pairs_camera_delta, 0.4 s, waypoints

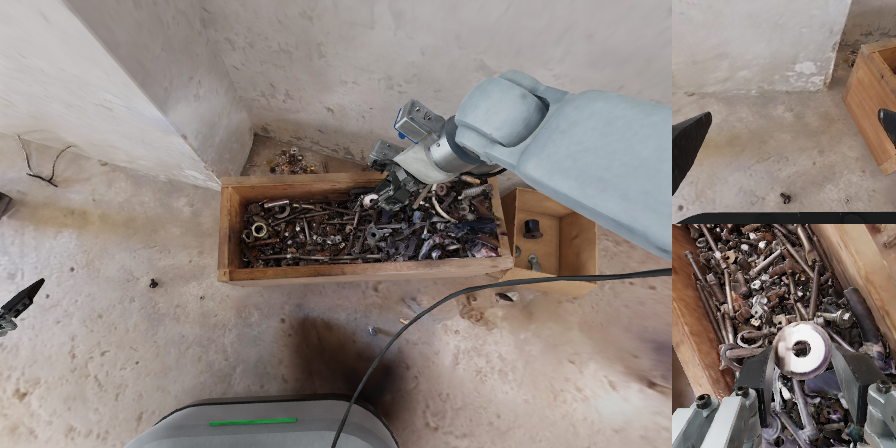R 79 -50 635, -39 26 88, 36 -84 41, 38. L -486 71 468, 19 -63 76, 97 22 -6, 101. Camera 868, 0 -27 -96

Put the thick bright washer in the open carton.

R: position x=+144 y=+20 z=-4 rotation rx=-4.1 ry=+8.5 rz=+6.5 grip=-4
